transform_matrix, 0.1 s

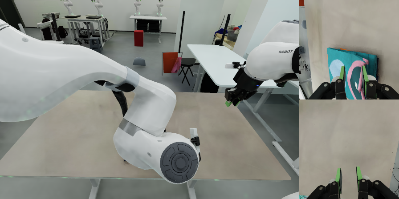R 418 -385 185, 17 4 -98, 16 -99 -1, 34. L 276 -59 93, 67 -3 -74, -73 -17 -66, 31. Camera -76 6 578, 79 -3 -61, -1 -100 3
right matrix: 0.972 0.157 0.174 0.418 0.152 -0.988 0.037 -0.385 0.178 -0.010 -0.984 0.185; gripper: 0.034
left matrix: 0.106 -0.732 0.673 0.276 -0.986 -0.165 -0.025 -0.059 0.130 -0.661 -0.739 0.093; gripper: 0.031

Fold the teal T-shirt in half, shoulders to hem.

right matrix: 0.972 0.157 0.174 0.418 0.153 -0.988 0.037 -0.385 0.178 -0.010 -0.984 0.185; gripper: 0.035
left matrix: 0.108 -0.730 0.675 0.271 -0.986 -0.164 -0.020 -0.059 0.125 -0.664 -0.737 0.098
